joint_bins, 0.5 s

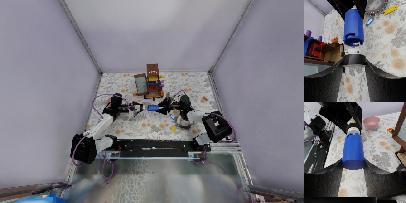R joints 26 86 30 54 -61 8, 235 -22 173, 5 100 -1, 99 -5 -15, 46. L joints -16 63 35 -6 62 66, 238 100 172, 14 -95 -28, -82 5 -57, 46. Camera -173 -1 957, 51 2 -86, 1 -100 -2

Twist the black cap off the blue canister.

129 130 128 129 128 127 0 139 149 103 187 115 69 3
